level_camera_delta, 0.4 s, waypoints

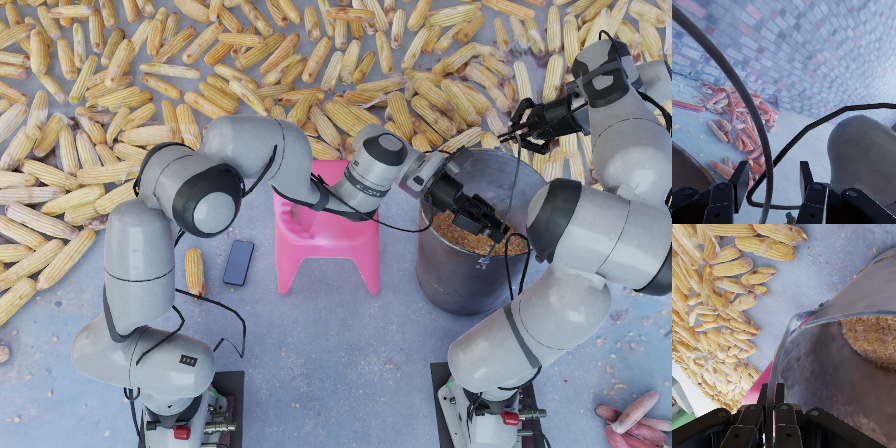R 369 1091 863, -69 71 16, 37 53 -76, 8. L 323 1084 613, 79 14 -60, -44 -56 -70, 45. Camera 1521, -1 86 51, 100 1 0

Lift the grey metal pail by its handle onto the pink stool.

R500500500500500500493 L504501498501500507490
